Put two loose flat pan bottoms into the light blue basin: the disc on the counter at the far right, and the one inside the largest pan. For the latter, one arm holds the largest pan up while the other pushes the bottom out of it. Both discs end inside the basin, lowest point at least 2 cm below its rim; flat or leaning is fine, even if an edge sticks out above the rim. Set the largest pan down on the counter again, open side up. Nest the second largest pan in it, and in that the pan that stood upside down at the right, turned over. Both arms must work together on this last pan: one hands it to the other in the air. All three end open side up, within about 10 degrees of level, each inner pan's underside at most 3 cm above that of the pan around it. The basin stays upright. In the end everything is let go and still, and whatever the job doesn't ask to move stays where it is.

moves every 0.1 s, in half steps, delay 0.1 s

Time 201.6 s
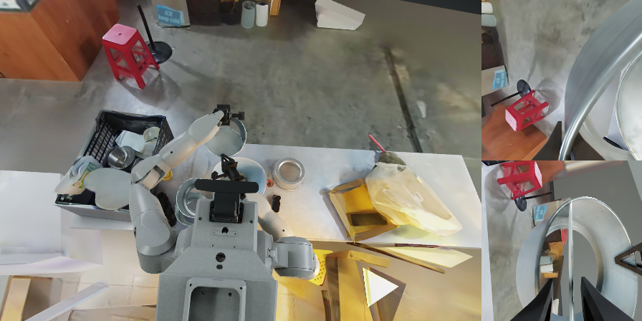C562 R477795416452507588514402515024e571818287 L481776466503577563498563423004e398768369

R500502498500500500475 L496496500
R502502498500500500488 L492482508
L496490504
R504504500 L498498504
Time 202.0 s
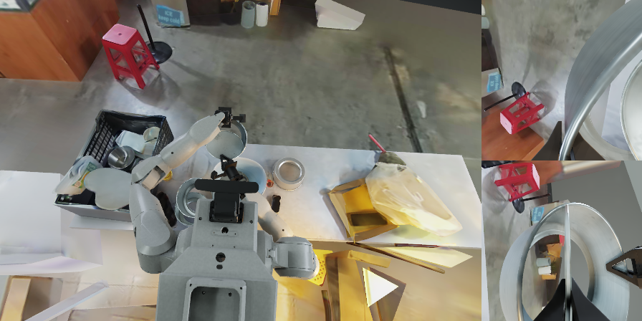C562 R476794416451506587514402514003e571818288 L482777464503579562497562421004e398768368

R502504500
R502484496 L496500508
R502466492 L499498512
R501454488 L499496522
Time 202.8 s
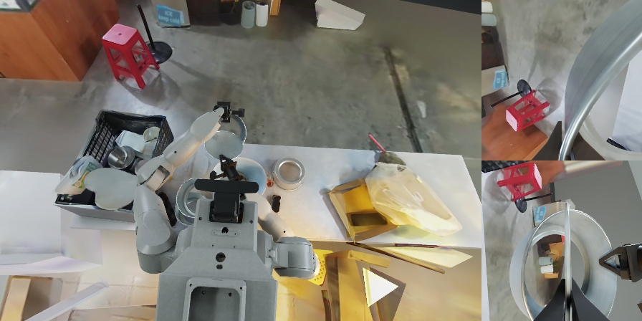C562 R477786411452508587513402517003e572818287 L480775473502577564498564423004e405771369

R499462474 L513510529
R497470478 L509502526e538510504
R497478488 L509498514e534516500
R498480492 L512506507
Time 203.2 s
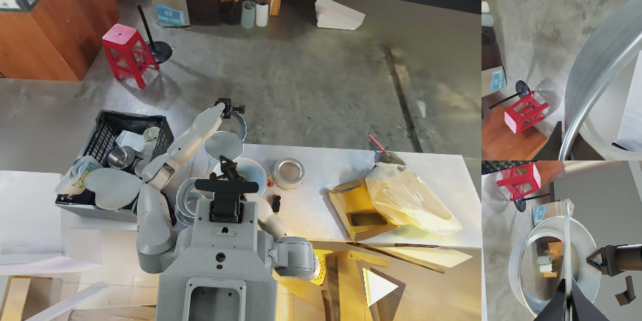C562 R477781407452508588513402516003e572818286 L480775479502577563498563423004e410772370

R498482490 L514518503
R497480488 L510514508
R495480488 L508512510e526510501
R498482490 L509506512e528510501
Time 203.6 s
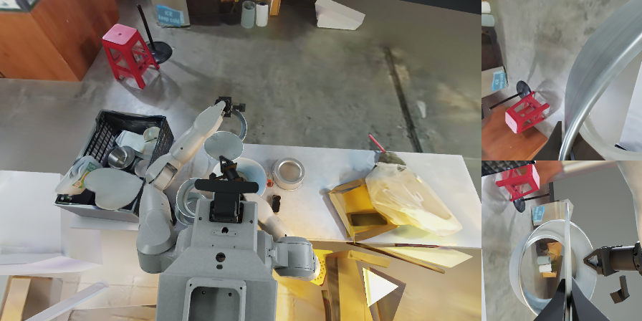C562 R477779405452508588513402516003e572818285 L481776481502578563498563422004e413773371

R498480490 L512506509
R498482492 L514510501
R498488496 L510508498
R498492498 L508504498
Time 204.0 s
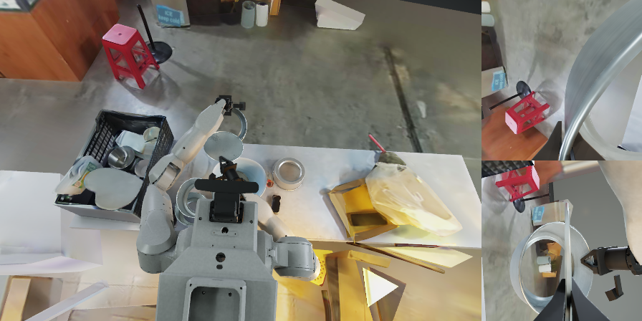C562 R477777404452508588513402516003e572818285 L481777484502578563498563422004e417774371

R498492500 L508504498
R498492500 L508504496
R498492500 L506502496
R498494500 L504502498
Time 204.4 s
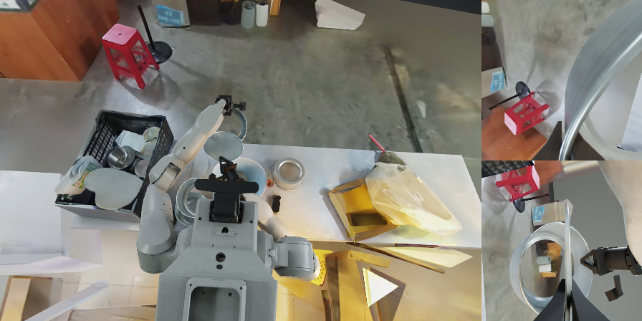C562 R477777403452508588513402516003e572818285 L481777483502578562498562422004e417774371

R500494500
R500496500
hold
hold
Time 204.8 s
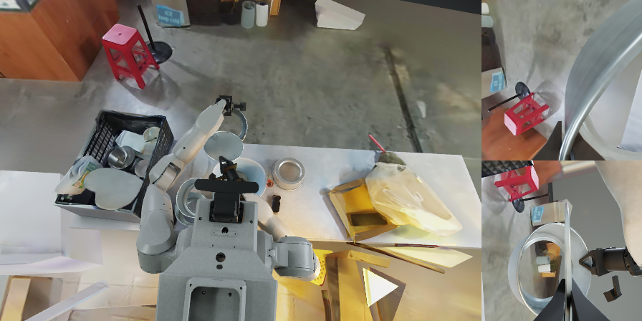C562 R477777403452507588514402516003e573818284 L482777483503578562498562422004e417774371

hold
R523504483500490500497 L478508503494508504497
R548508468500482500497 L454518506486514507497
R572514460500480498497 L432522509482516507497
R547520474498488494497 L437514513490506506497
R537524474496484494497 L435514513490508506497
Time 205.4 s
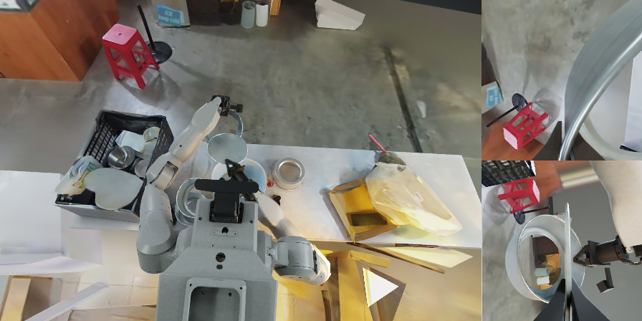C562 R486777398443506582512402516003e585814280 L477780483507583555487555418004e414772371

R541522470494478496497 L434522509484516509497
R551516476496482496497e567464471 L438522507484516507497
R548532490493480488497e564464491 L426524502482516509497
R525546489485470487497 L425532490479522511497
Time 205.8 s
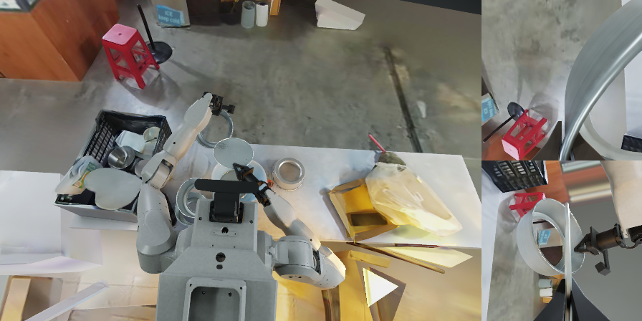C562 R494780394433510574507402519003e598807276 L467784484508588546474546415004e409770371

R526550497483468483497 L442538467475524511497
R539542516487474481497 L460542452477524513497
R523520515493484488497 L480528463486514509497e466490494
R516518509494486490497 L492530458488512507497e466492492
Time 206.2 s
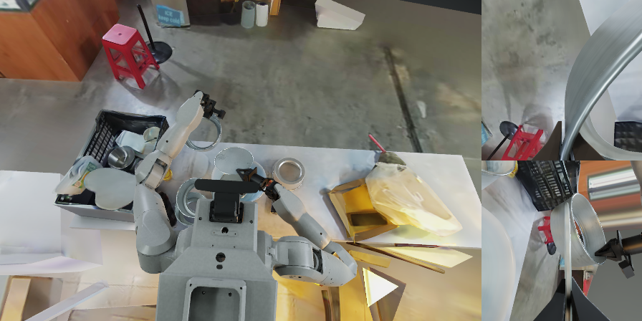C562 R498790392421525556492405530003e608801280 L458791478508595531457531415004e403768370

R512524503489482488497 L495532446484516507497
R516532505487480487497 L491526446484516507497
R525528517491482486497 L486542451484516509497
R523526513491480488497 L485558449482518509497e467496488
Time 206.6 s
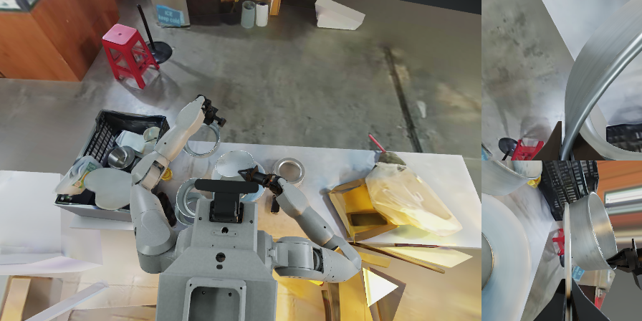C562 R500795392417534544481408535003e612797285 L459795469507597521446522418004e398768369

R518524507491480488497 L488562451482516509497e467490490
R518524509489482488497 L476560463484512509497
R519524511489482488497 L471552477488512507497
R519526511491482488497 L473560475488512507497
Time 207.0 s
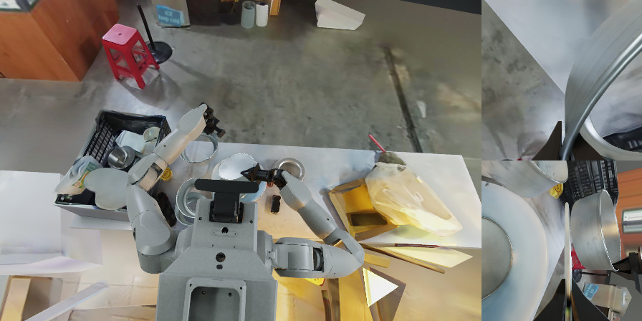C562 R503800393414543529468413537003e615794292 L459807460504599510435510424004e395768367

R517534513492484490497 L475576473486512507497e482496493
R512540509492484490497 L474590469484512509497e484496495
R510546510492484492497 L469578477486510509497
R506526510496492496497e487508515 L474534497494504504497
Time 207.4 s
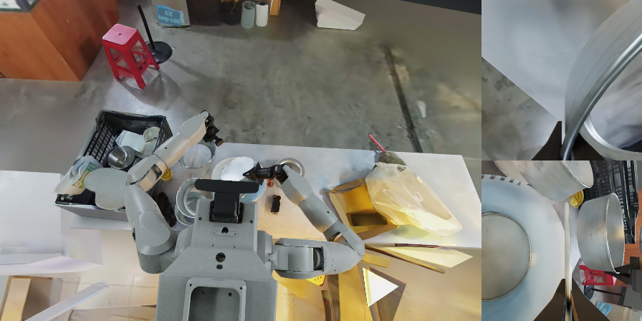C562 R505808393415551515457418537003e615792298 L456823453501600500427500431004e393769365

R500534510496494498497e480516509 L484540501
R494552504496492498497 L492564498e502504498
R494574504494490494497 L490582494e506508498
R498550504496494496497 L488560491
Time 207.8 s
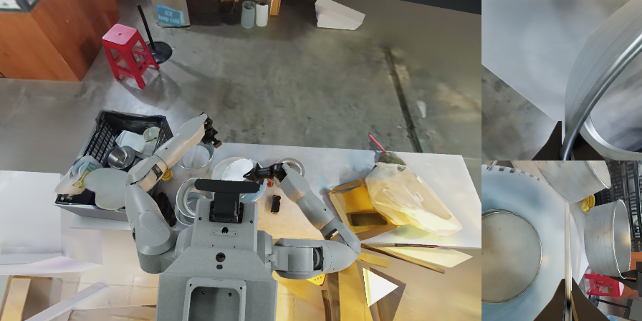C562 R506817394416553508453420537003e612794300 L454831454500600500427500432004e393770365

R496530508498496500497 L492550496
R494524510 L494558504
R492538510498498500497 L498576500
R494530504e499498512 L496560490
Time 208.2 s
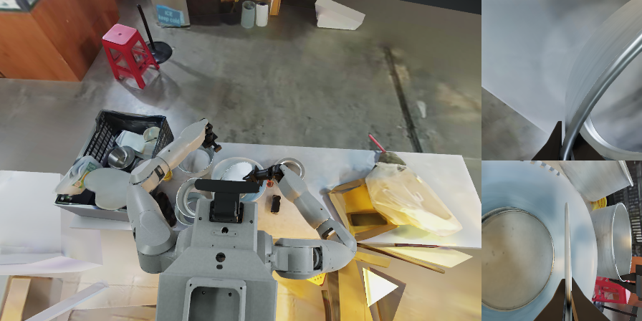C562 R505825395416554505451421536003e609796301 L454842455501600501427501432004e395772364

R492532504e499498512 L495556486
R493532514 L494550494
R503524516500502496515 L496542502
R500512506496502496515 L496536498
